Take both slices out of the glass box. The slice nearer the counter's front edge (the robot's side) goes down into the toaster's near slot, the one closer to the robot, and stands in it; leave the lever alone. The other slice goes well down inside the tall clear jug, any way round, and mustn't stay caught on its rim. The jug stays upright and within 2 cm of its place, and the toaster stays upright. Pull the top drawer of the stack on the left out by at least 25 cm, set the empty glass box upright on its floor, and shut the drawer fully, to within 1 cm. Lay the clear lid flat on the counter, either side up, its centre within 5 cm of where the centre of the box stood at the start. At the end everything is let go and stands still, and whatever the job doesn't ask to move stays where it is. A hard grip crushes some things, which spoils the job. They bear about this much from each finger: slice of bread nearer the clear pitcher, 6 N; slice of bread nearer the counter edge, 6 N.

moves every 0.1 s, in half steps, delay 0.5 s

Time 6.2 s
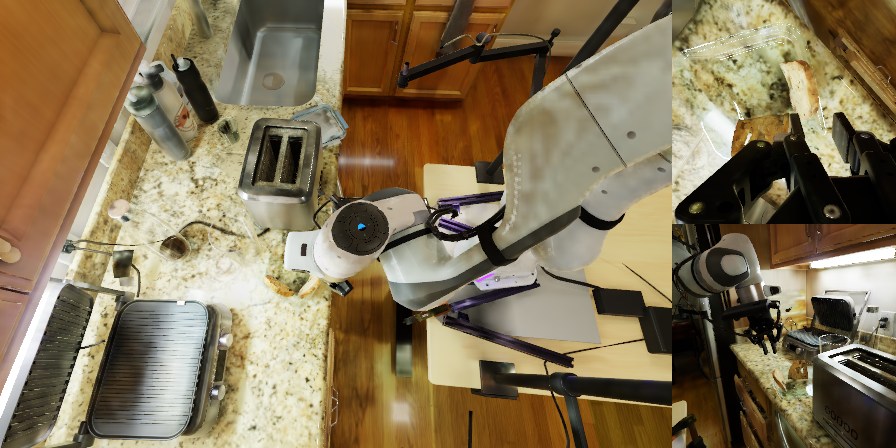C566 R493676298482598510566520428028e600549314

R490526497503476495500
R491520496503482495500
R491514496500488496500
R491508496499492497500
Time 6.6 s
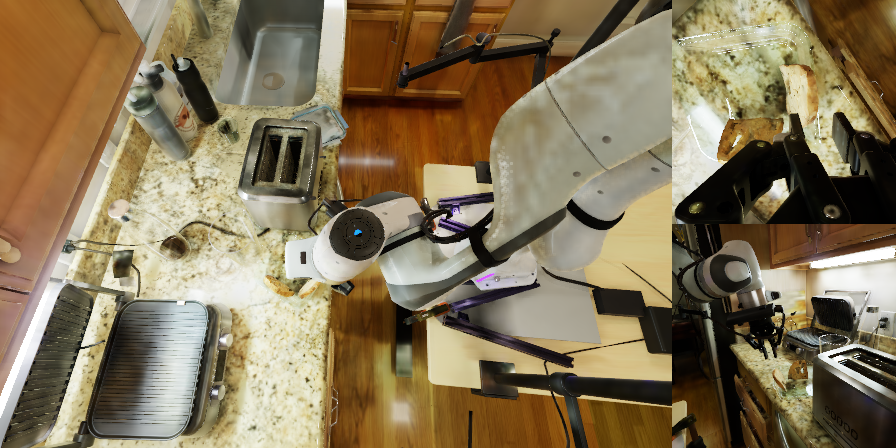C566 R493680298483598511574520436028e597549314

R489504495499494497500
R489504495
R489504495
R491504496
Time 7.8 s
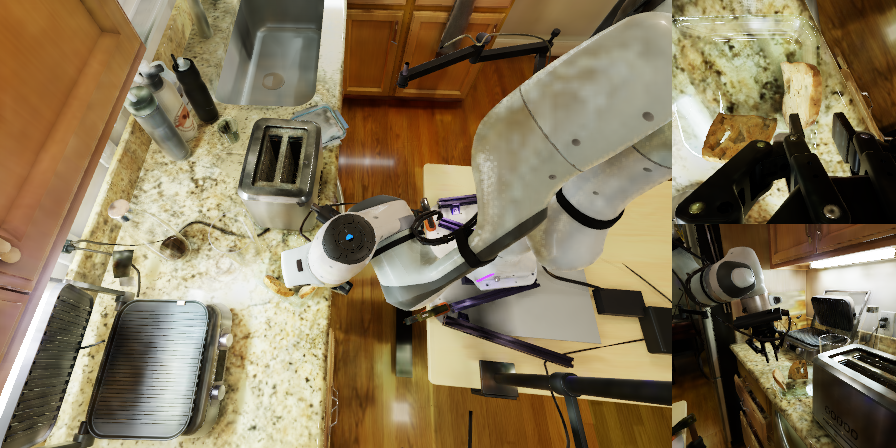C566 R491684297484598510582519446028e592549314

R504498502
R504498502
R504498502
R504498502
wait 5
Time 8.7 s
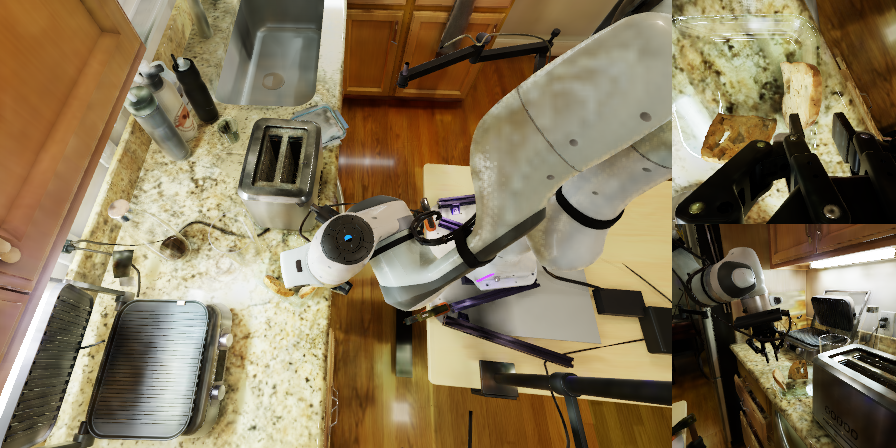C566 R491684297484598510582519446028e591549314

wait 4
R501520498500502500500
R499540497500504500500
R496552498
R490560497499504502500
R486560497
R482558500
R480552499
R478546500495502502500
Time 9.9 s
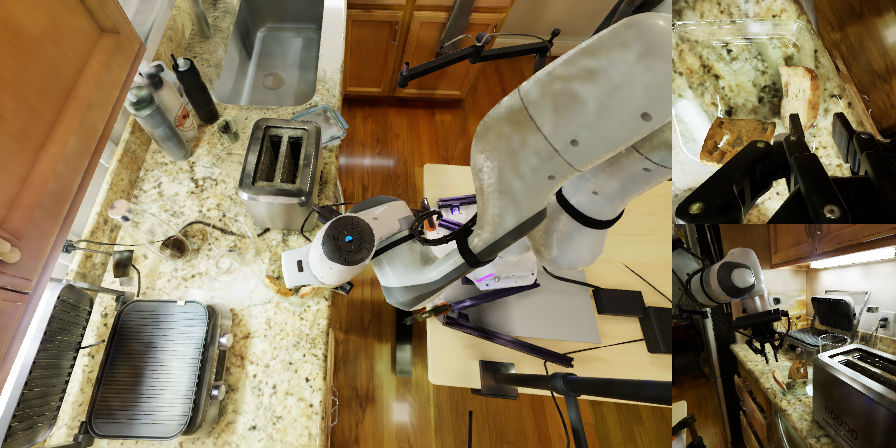C566 R492685298485598511581519445028e591549314

R471530504492500498500
R462516508491500496500
R455508509489500495500
R453508508490498493500
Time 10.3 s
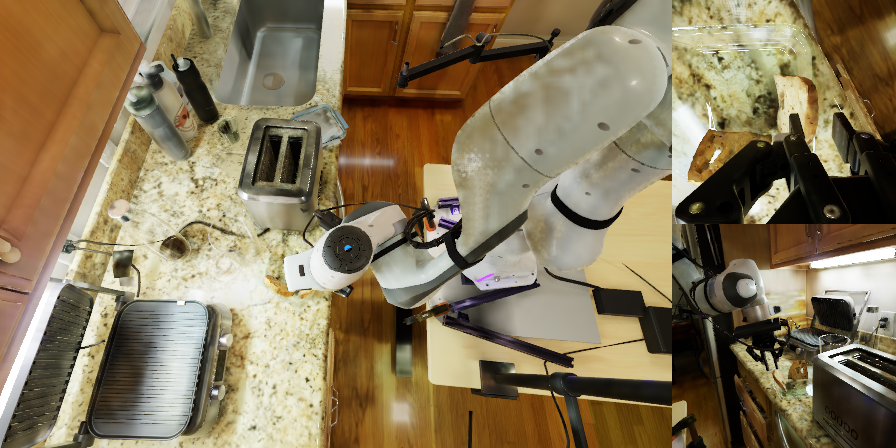C566 R492692298486598512581519444028e585551314

R465510507495498493500
R470516503495498493500
R470520501496498494500
R471522499496498496500
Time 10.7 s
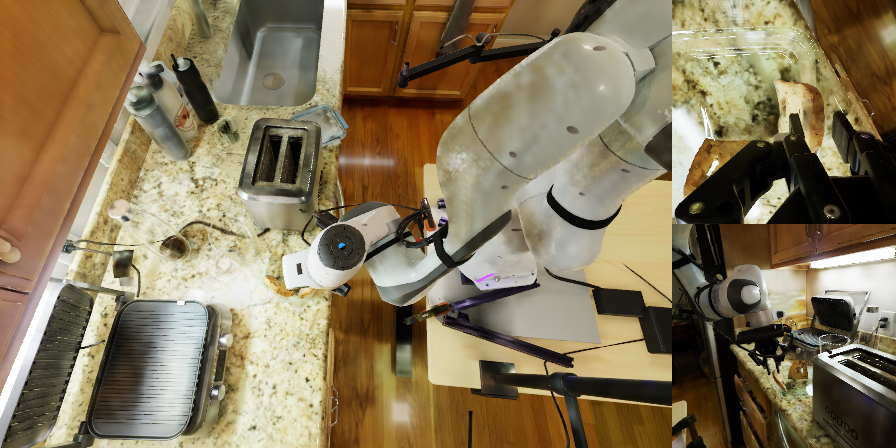C566 R491695299487599510580516443028e581552315

R471526499496498496500
R474528498
R474528498
R476522499
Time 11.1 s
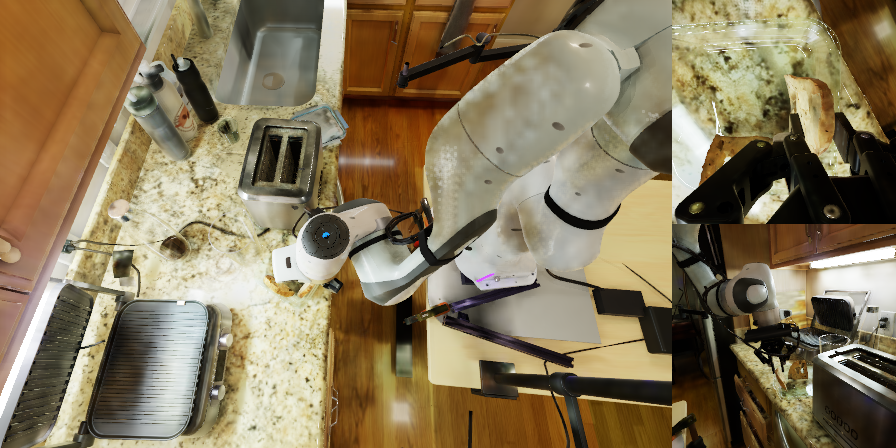C566 R487694300489599508581513442028e578552315

R478518500
R481514502
R483512503
R486512502
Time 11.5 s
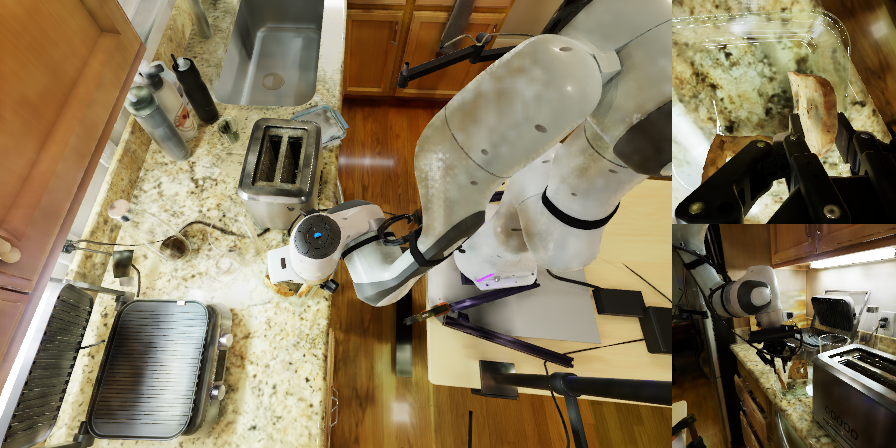C566 R486696300491599507581512442028e575553315

R486512502
R486510502
R488508501
R492506498
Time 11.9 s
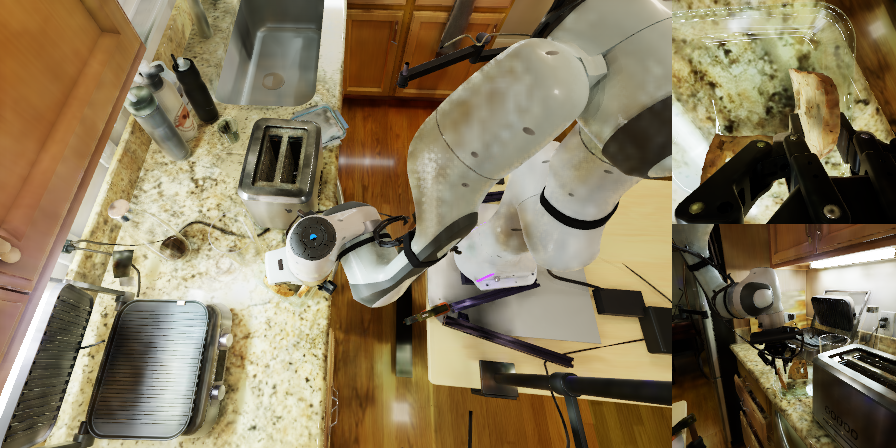C566 R485697300491599507581511442028e573554315

R497502496
R500500496
R502498496
R502498496
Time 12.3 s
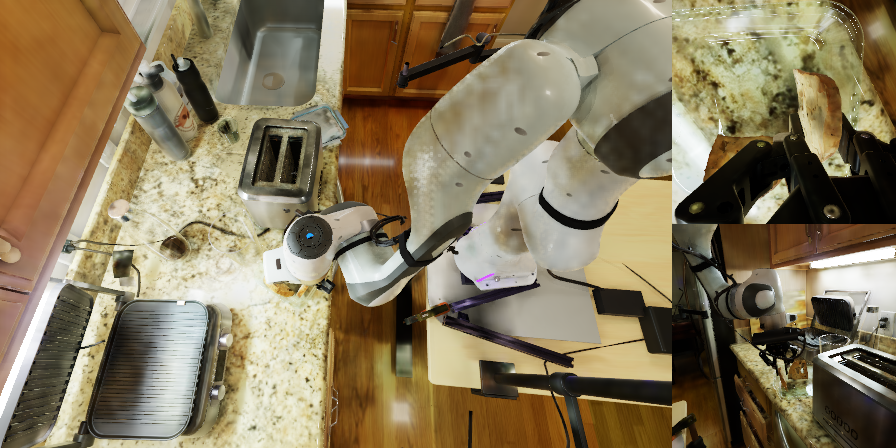C566 R484698300492599506581510443028e572555316

R504498497
R504498497
R504498500
R504498500
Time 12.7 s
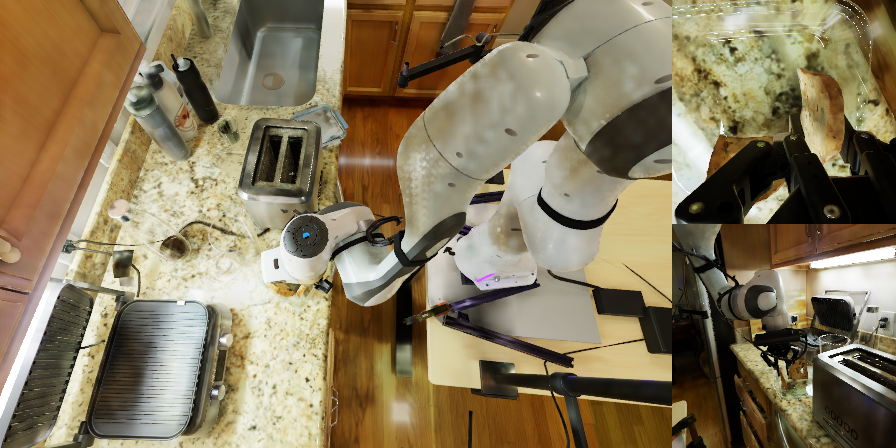C566 R483699300492600506581510443028e570555316

R504498502
R504498502
R504498502
R504498502
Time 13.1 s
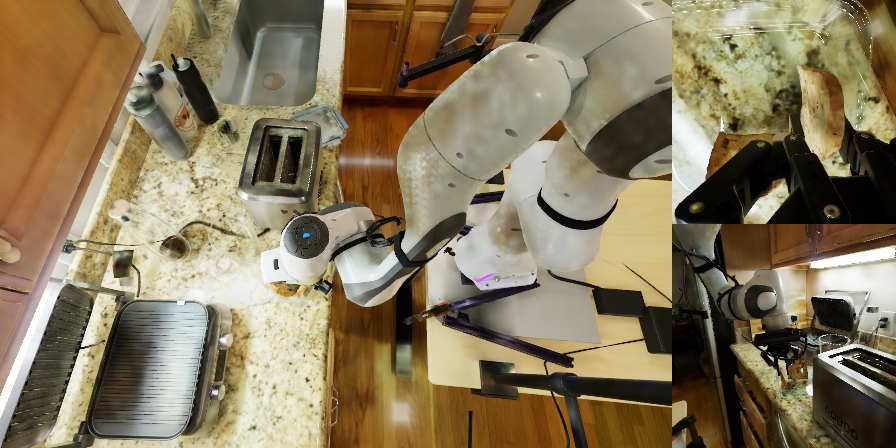C566 R483699300492599506581510443028e570555316

R504498502
R504498502
R502498501
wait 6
R500500500500500500486
R500500500500500500486
R500500500500500500489
hold
hold
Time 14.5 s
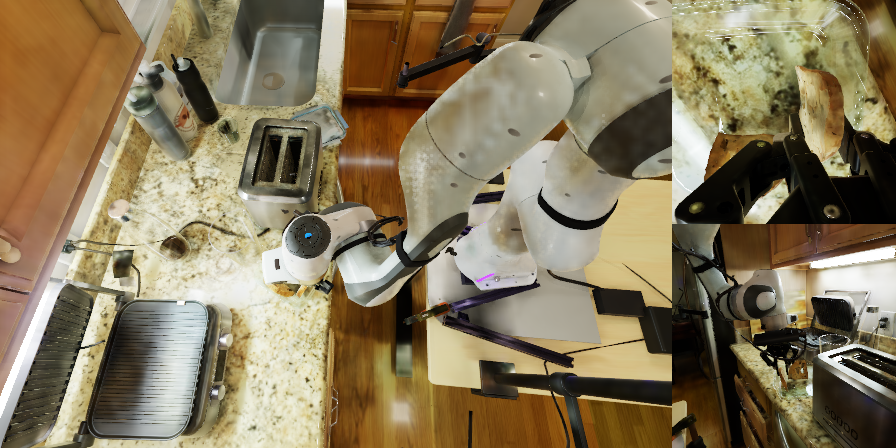C566 R483699300491599506581510443028e571555316

hold
hold
hold
hold
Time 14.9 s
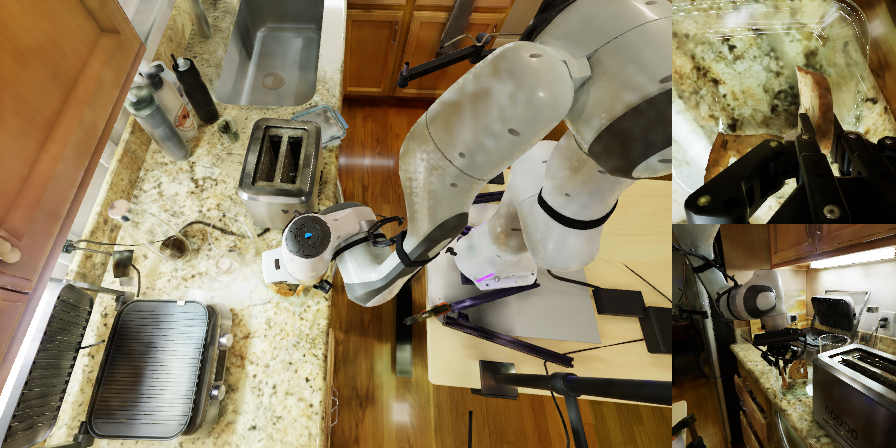C566 R483699300491599506581510443014e571555316

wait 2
R500476500
R500450500
R501410503
R504378506502496496500
R495358527503482495500
R486352542502470492500
R475360559500460491500
R468372569497454487500
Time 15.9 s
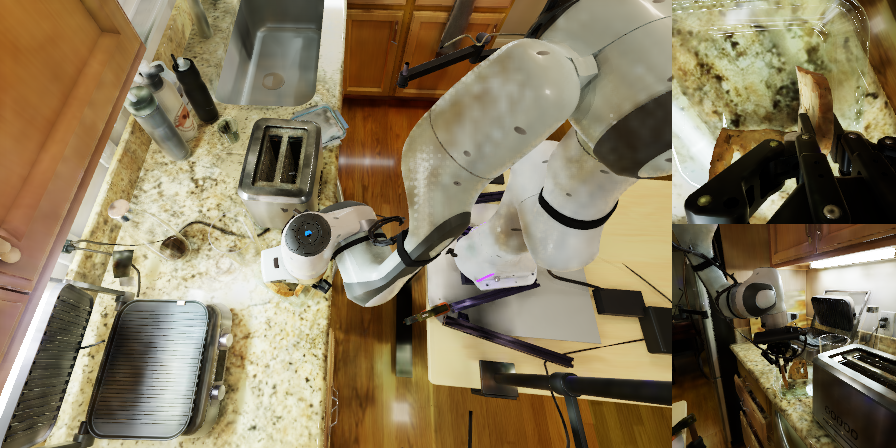C566 R482696299490599505581511442014e573554316

R461382572496452487500
R458390571496450485500
R461404568496454487500
R465416565497460487500
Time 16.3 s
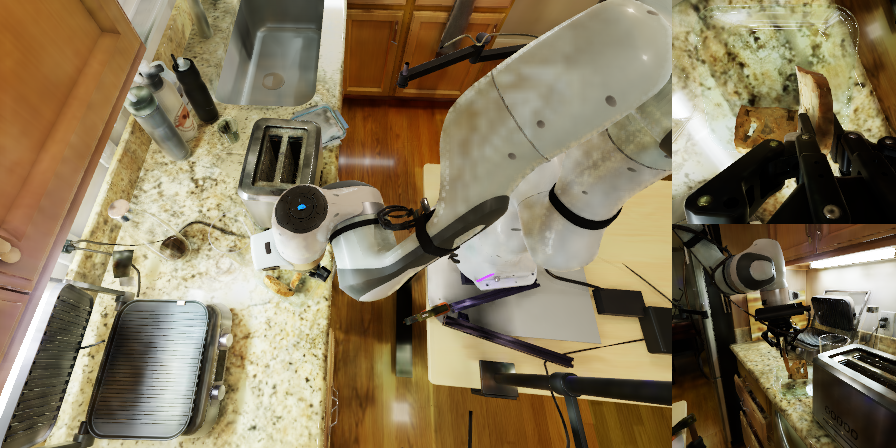C566 R481677303491599505585510449014e586550315

R473436571496468489500
R477448578496474489500
R484468586497482492500
R485480591497488492500
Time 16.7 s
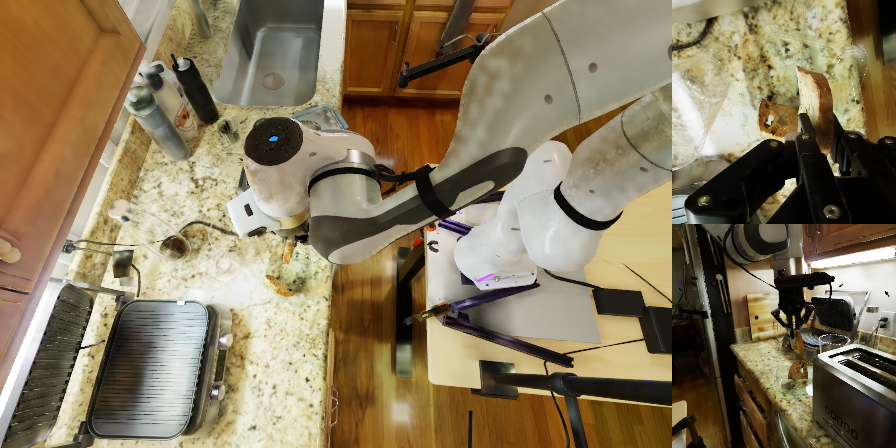C566 R477659314494600502595506469014e592549317

R490492596497492492500
R492498597497494492500
R493502599499496493500
R493502599498496495500
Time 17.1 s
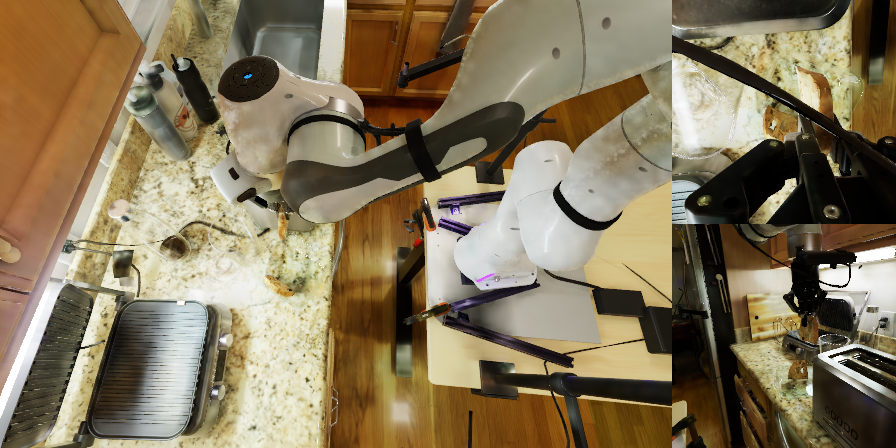C566 R474649325497600501599504484014e592549318

R493502597498498495500
R493502597498498495500
R493502593499498493500
R492502583499498493500
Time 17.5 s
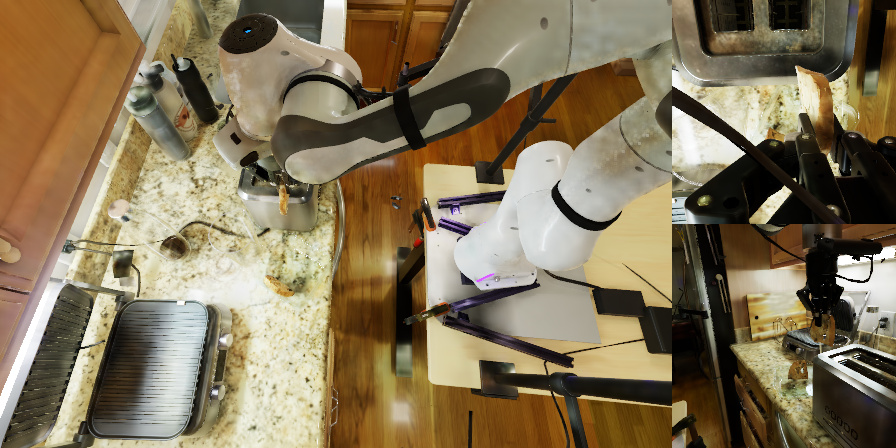C566 R474647339497600501599503488014e591549320

R491502572499498493500
R489502548498496495500
R490502542498496495500
R491502536498498495500
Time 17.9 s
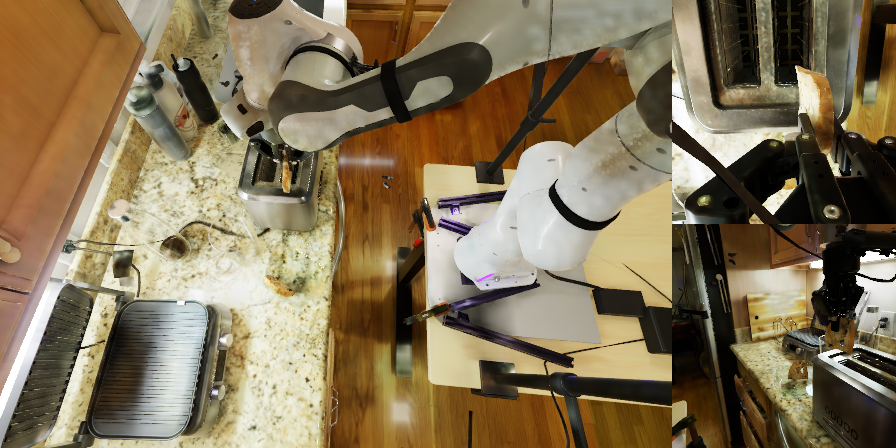C566 R475647353497600501599503488014e589550322

R492500534498498495500
R492500534498498495500
R493502532498498495500
R492502529498498495500
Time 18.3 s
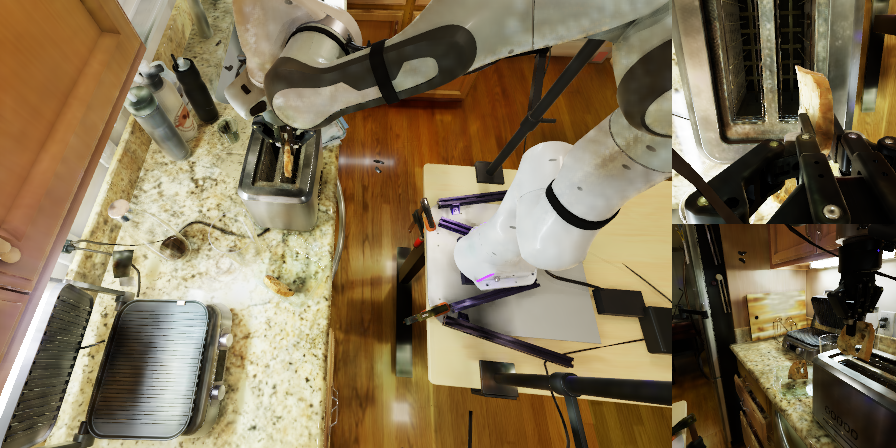C566 R475647362497600501599503488014e587550324

R493502528498498495500
R493502528498498495500
R493502523496498494500
R492502516496498494500
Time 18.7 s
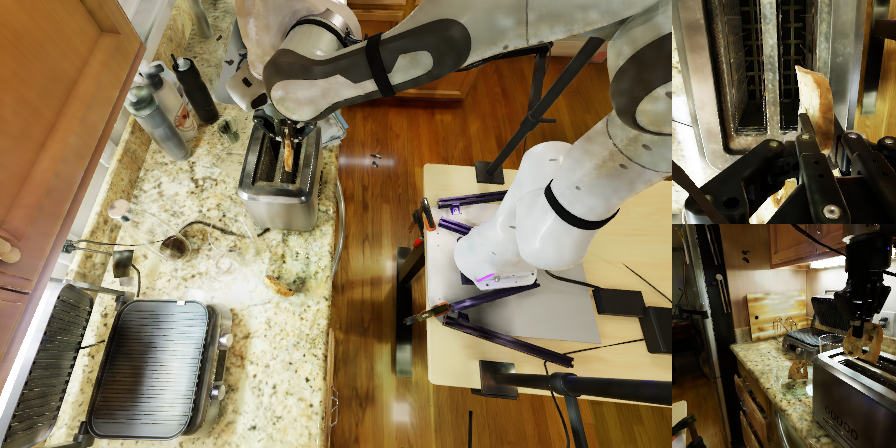C566 R475647366497600501599503488014e586550325

R492502512496498494500
R491502509498498495500
R491502509498498495500
R491502509
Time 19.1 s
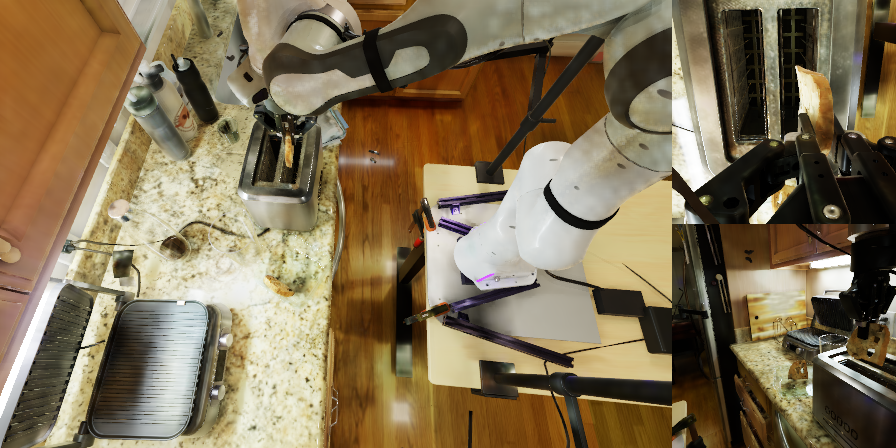C566 R475647369497600501599503488014e585551325

R491502509
R492502507
R496502504
hold
